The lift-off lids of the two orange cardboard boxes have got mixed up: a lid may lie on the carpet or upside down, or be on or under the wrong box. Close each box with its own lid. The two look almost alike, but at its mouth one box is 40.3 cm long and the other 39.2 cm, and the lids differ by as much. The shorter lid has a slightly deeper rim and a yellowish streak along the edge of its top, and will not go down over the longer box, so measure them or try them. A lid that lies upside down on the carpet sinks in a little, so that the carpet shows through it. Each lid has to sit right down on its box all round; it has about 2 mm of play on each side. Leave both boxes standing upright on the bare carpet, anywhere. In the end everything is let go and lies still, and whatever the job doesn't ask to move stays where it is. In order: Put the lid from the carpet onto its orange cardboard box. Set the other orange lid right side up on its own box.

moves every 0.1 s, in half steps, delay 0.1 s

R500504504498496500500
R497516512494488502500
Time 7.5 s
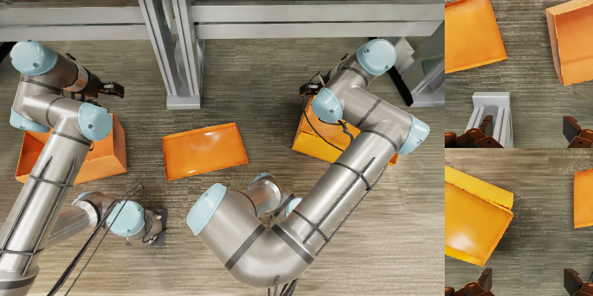C559 R580647393499587549400499500088 L396645393502587549400501501088

R490536525486472503500
R483560543475454506500
R471586560467434510500
R456614573459416513500
R438642582455398517500
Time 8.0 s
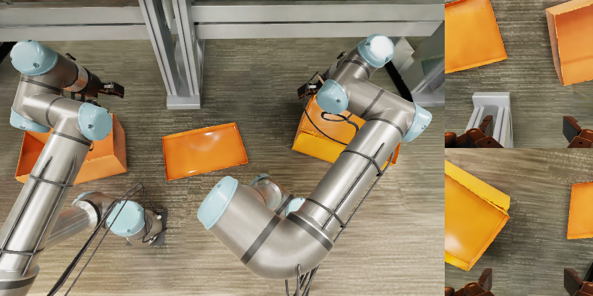C559 R578654398489591540402496483088 L396645393502587549400501501088

R417668586450384520500
R398694583448372526500
R376714575447364532500
R398670553460394527500
R385680540459394533500
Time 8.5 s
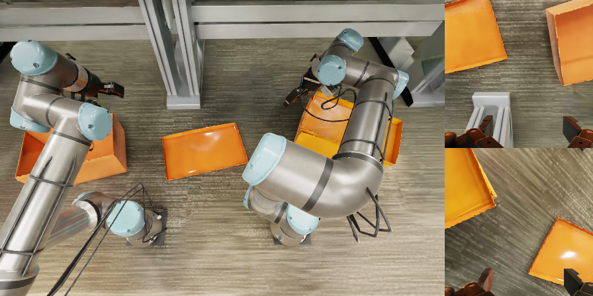C559 R564682412464593496435472430088 L396645393502587549400501501088

R374688523459392537500
R359706510455386543500
R386664502463410535500
R381668487463412539500
R382666473463416539500
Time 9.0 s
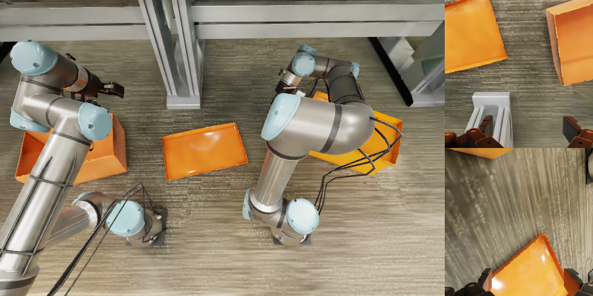C559 R547707414460582460480450416088 L396645393502587549400501501088

R380668463461418543500
R387660456463424541500
R405638455467436536500
R429604463476452528500
R454568473483470519500
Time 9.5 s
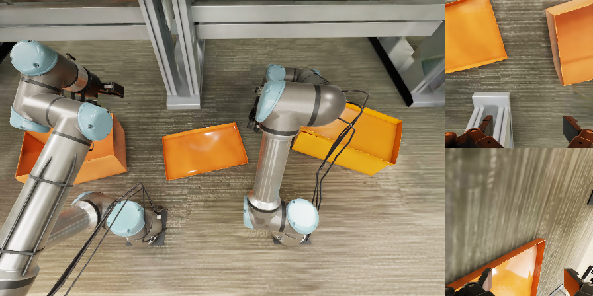C559 R529732409468563429528435429088 L396645393502587549400501501088

R473540484489482511500
R487520491494492506500
R494510496
R498506498
hold
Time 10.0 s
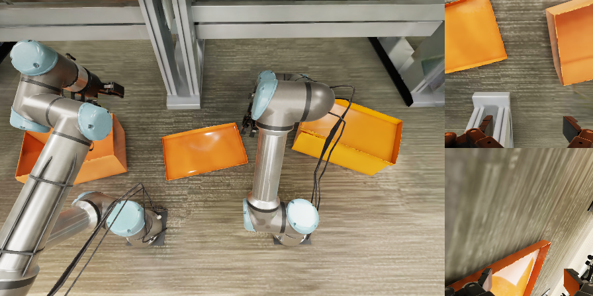C559 R526737407470558424535433435088 L396645393502587549400501501088

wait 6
L502504500
L504514504496506502500
L508528507490512505500
L515548513483522507500
L519570515475530510500
L523590518469538512500
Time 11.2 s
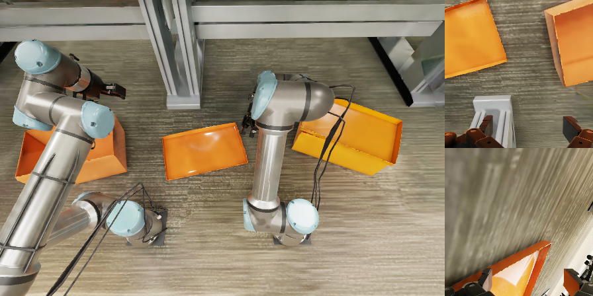C559 R526737407470558424536433435088 L398648394503589545400499507088

L527610520463546511500
L529628518459554511500
L531644514455562507500
L533656510452568502500
L532664502448572496500
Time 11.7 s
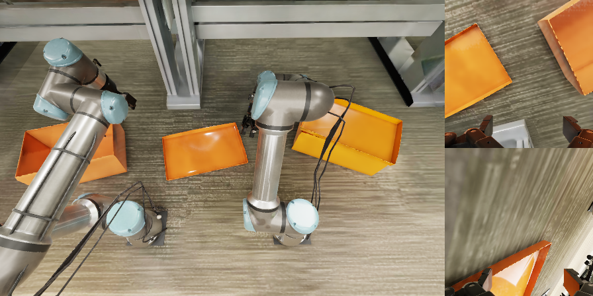C559 R526737407470558424536433435088 L402664397506596527405498531088

L532670496447574490500
L531672488447576484500
L532674480448576476500
L530672474450574468500
L528668468453570462500
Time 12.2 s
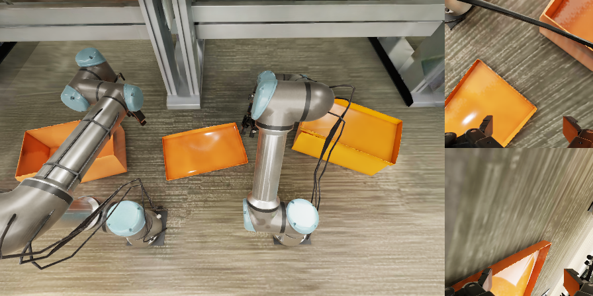C559 R526737407470558424536433435088 L407690396516599496424515563088

L529660462455566455500
L527652458460562449500
L527642454462556445500
L525632454466550443500
L523620454472544442500
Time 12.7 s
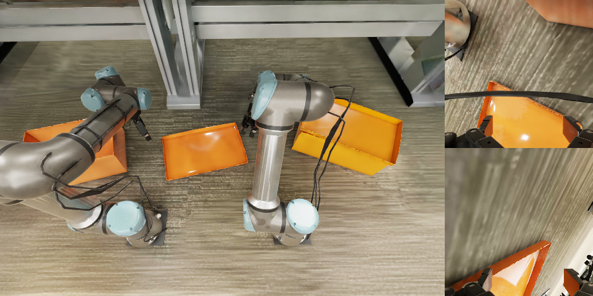C559 R526737407470558424536433435088 L411714391531589465456545578088

L523610456476536442500
L521598457480530444500
L519586461484524449500
L517572465487518455500
L514560471491514461500
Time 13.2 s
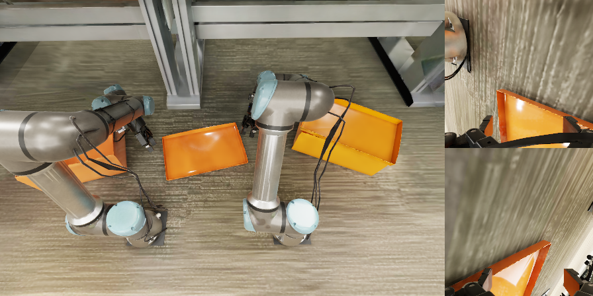C559 R526737407470558424536433435088 L414730384546572448487563576088

L512546477492510467500
L509534483496506476500
L505522488497504484500
L503512492499502492500
L500506496
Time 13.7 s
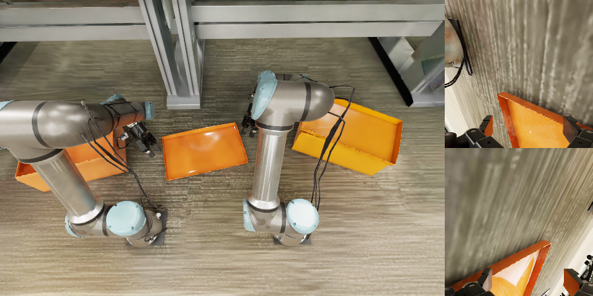C559 R526737407470558424536433435088 L416736381554562443502567574088

L500504498
hold
hold
hold
R500502500500500500466 L500504500500500500465
R498506500500500500466 L500508500500500500465
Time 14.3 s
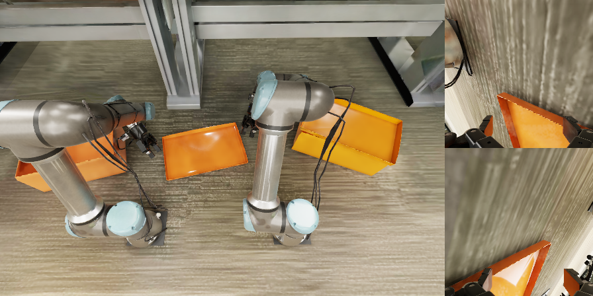C559 R526737407470558424536433435088 L416737381554562443502567574088

R498510500500500500460 L500510500500500500460
R498512500500500500460 L502512502500500500460
R498518500500500500460 L502516502500500500460
R498524500500500500460 L502520502500500500460
R498532500500500500460 L502528502500500500460
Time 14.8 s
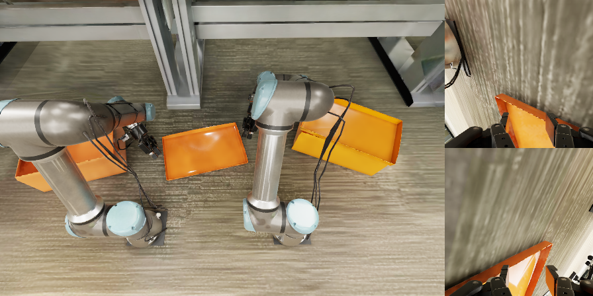C559 R526738407470558424536433435048 L416738381554562443502567574049

R496536500500500500460 L502532500500500500460
R496532498500500500463 L502528500500500500460
R496532498500500500478 L502528500500500500467
R496532498500500500489 L504528500500500500482
R496528498500500500493 L504524500500500500491
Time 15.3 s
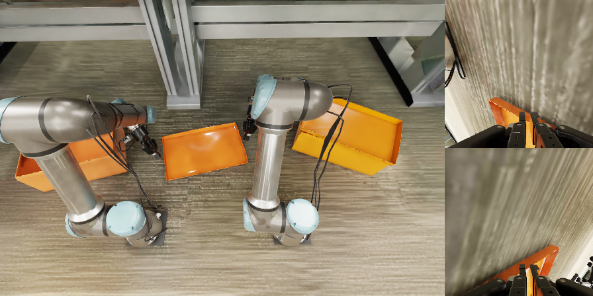C559 R526743407470559425535433434002 L416743381554562443503567574006

R496526498 L504524500500500500494
R494526498 L504522500
R496520498 L504516500
R494518498 L506514500
R492516497 L508514503
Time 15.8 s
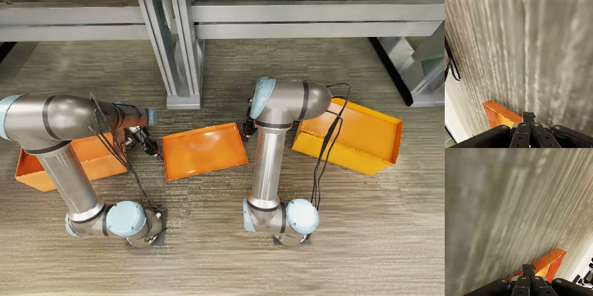C559 R525746407470559425535434434000 L417746381554562443503567575000

R490514497 L510510503
R486510495 L512508503
R486508495 L514504503
R486506495 L514502503
R488504495 L510500503
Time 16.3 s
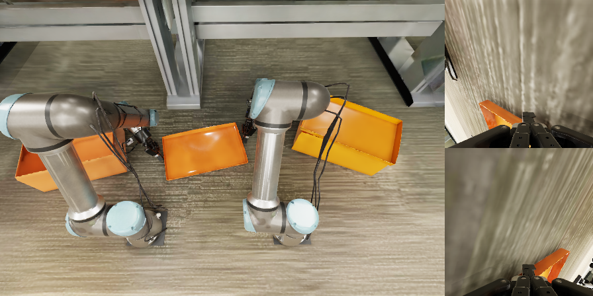C559 R524747407470559425535434434000 L418747382554562443503567575000

R492504497 L508500501
R492500497 L506496500
R494496498 L506492500
R494484498 L504480500
R494472498 L504468500
R494472498 L504470502
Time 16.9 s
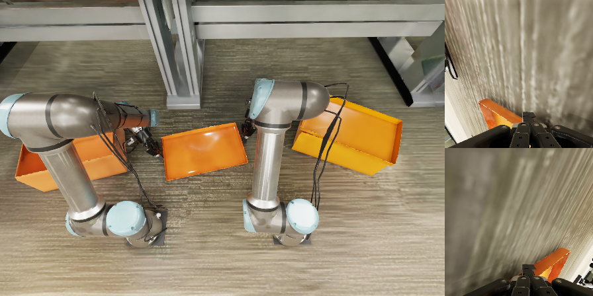C559 R524747406471559425535433434000 L419747381554562443502567574000

R494476500 L504476504
R494486500 L504484504
R494492500 L504490504
R494496500 L504492504
R494496500 L504494504
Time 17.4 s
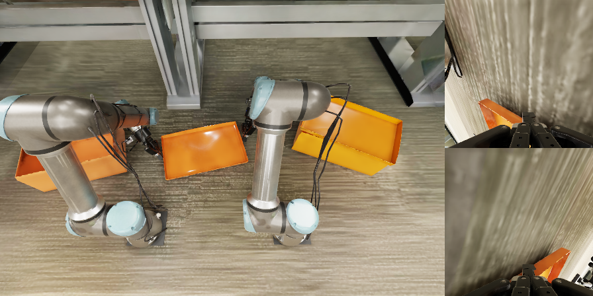C559 R524744406471559425535433434000 L419744381554561442502567574000

R494498500 L504494506
R494498500 L504496506
R496484504514500505500 L505482510516500503500
R498472506529500508500 L507470515532500506500
R501456514545502511500 L508454529545502509500
R504446522555504514500 L511442539555504512500
R510438533561506515500 L514436557561506513500
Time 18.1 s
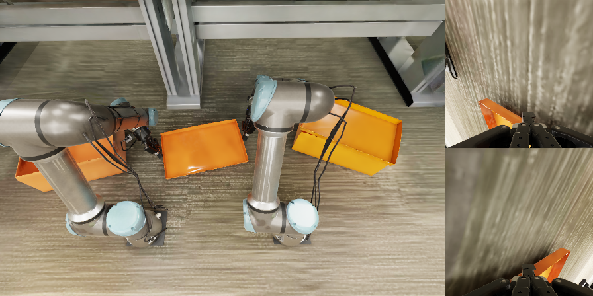C559 R524741407469565431537441428000 L419741383552568449501559581000

R513436541563508515500 L517432569563506513500
R516436549563508515500 L520432584565508511500
R520436558565510515500 L523432596565510511500
R518446553555508512500 L522442588558508508500
R515456545545508509500 L520452578548508508500
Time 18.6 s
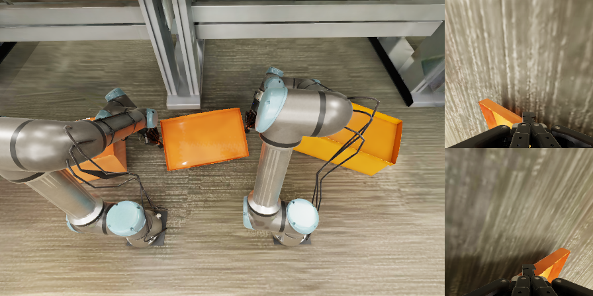C559 R527732414462582457537470412000 L421732393545585472501531595000

R511466539535506509500 L517460565538506505500
R510472533530504506500 L516468555532506504500
R508476529526504506500 L514472551528506504500
R504480524522504506500 L513476543522504504500
R504482524522504506500 L513478543522504502500
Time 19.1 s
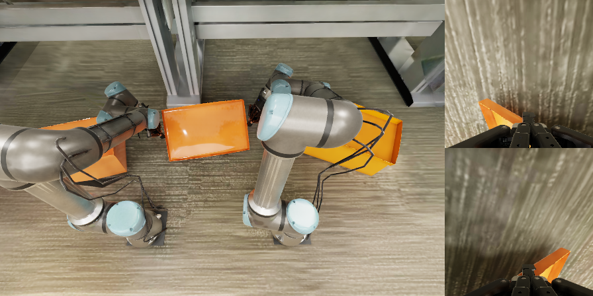C559 R529726420458587476534491407000 L423727404541590489504510599000

R504484524522504506500 L513478543522504502500
R506484527522504504500 L515478545522504502500
R506484527522504504500 L515478547524506502500
R506482529522504504500 L515478547524506502500
R506484525522504504500 L513480543522506502500
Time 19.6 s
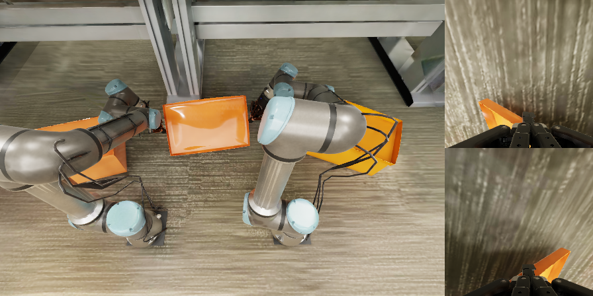C559 R531724424456589485533501405000 L424725409540592497506500600000

R506484525522504504500 L515480545522506502500
R506484527522504504500 L515480545524506502500
R506486527522504504500 L515480547524506502500
R506486529524504504500 L514480549524506502500
R506486529524504506500 L514482549524506502500
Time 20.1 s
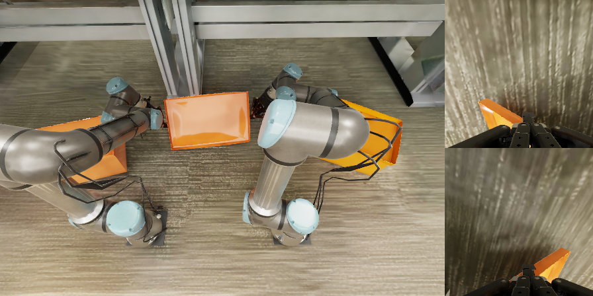C559 R532722428455589497530512405000 L425722416539592507509489599000

R504486524522504506500 L515484543522504502500
R506486525522504504500 L515486543522504502500
R506486527522504504500 L515486543524504502500
R506488527524504504500 L515486545524506502500
R506488529524504504500 L515486547526506500500
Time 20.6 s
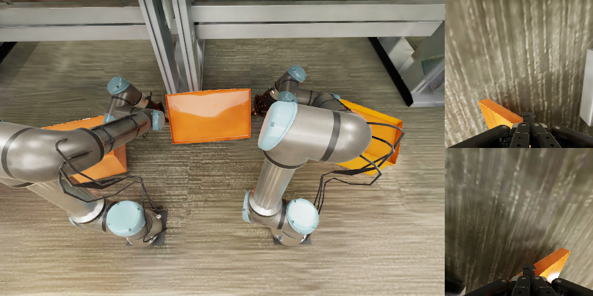C559 R534720433454588509527524407000 L427720424538591518511476596000

R506488529526504504500 L517486547526506500500
R504490522520502503500 L513488537520504499500
R504490522522502502500 L513490537522504500500
R504492524524502502500 L513490539522506502500
R506492527526504502500 L515492543526506502500
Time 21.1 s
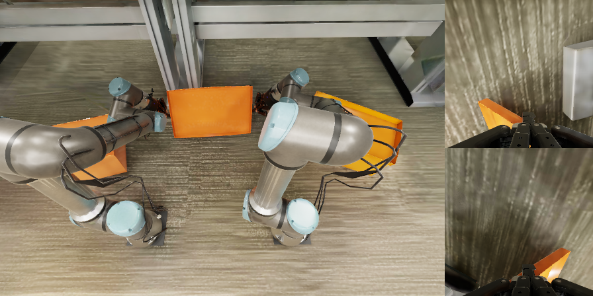C559 R536718437453586521525536410000 L428718430538588528513465593000

R506492529528504502500 L517492545528506502500
R504494524524504504500 L515492539524506502500
R504496524528504502500 L515494539528506500500
R504498524530504502500 L515496541530506500500
R506498527534504503500 L515498545534506501500
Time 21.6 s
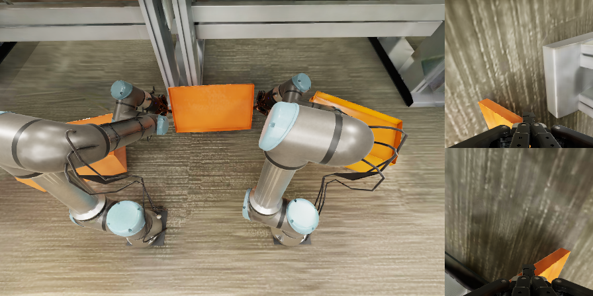C559 R537717440453582532523547415000 L429717436538584538516454587000

R504500522530502502500 L515498539530504500500
R504500524538502503500 L515498541538504501500
R504502526544502503500 L515498541546506499500
R503502520538502503500 L514498533538504501500
R501502510544502503500 L512498521544504499500
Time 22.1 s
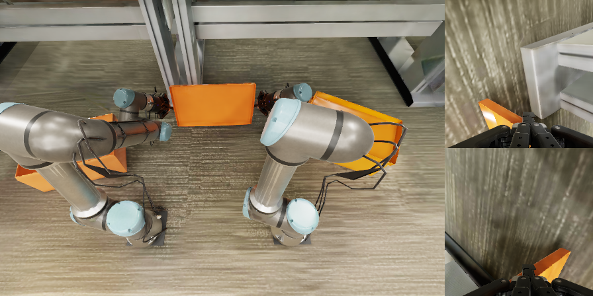C559 R539717445454573550521564426000 L431717443538575554518436575000

R500500500548502502500 L509496509550504500500
R497502484546500501500 L509498491548502500500
R496502472544500501500 L508498475544502499500
R495504462538498501500 L507500462538502501500
R495504454536498501500 L505500456536502501500
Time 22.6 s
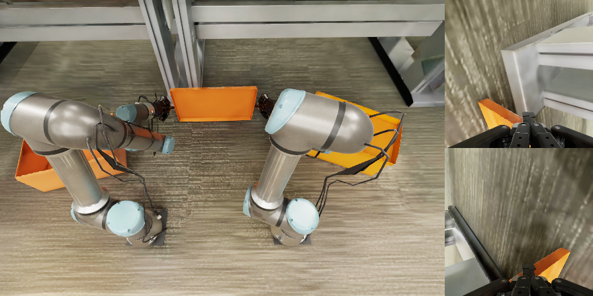C559 R539717444454561565520578441000 L431717443539562569519422560000

R495504460528498502500 L505500462528502500500
R495504460526498502500 L505502460526502500500
R495506458526498502500 L505504460526502500500
R495508456528500502500 L505506456528502500500
R495510454530500500500 L505508454530500500500
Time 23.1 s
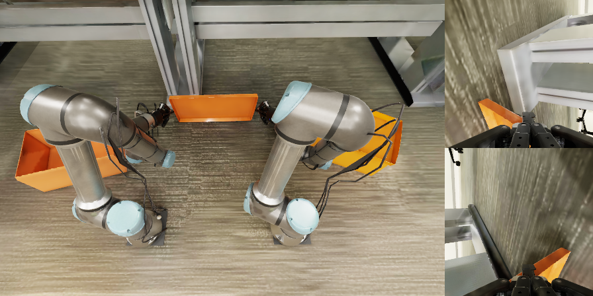C559 R539718439454550573520587454000 L431718437539550577519414547000

R495508462524500500500 L505506462524500500500
R495510460516498501500 L505508460518500499500
R495512460510498501500 L505510460510502499500
R495514456 L505512458506502500500
R495516454 L505514456
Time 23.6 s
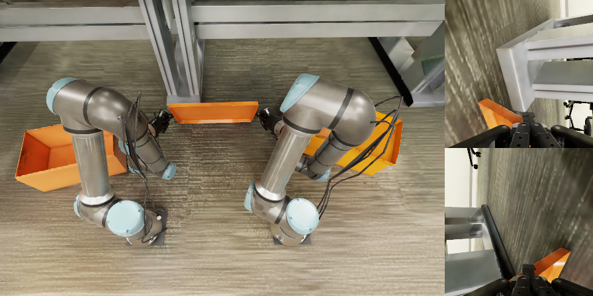C559 R539719433454541579520591464000 L431719431538541583519409537000

R496516452 L505514454
R495514460 L505514460
R495514462484498501500 L507512464484500499500
R497514466468498502500 L507512466468500498500
R496516468454500501500 L506514468454500499500
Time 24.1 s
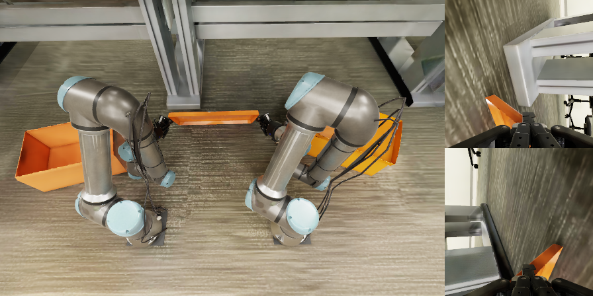C559 R539722426454543577520590462000 L431722425538543582519410539000

R497516466444500500500 L506514468444502498500
R493516465440498500500 L505514466440502498500
R493516463438498499500 L505512466436502497500
R493514463436498499500 L505512466436502497500
R493514463436498499500 L505510466436500497500
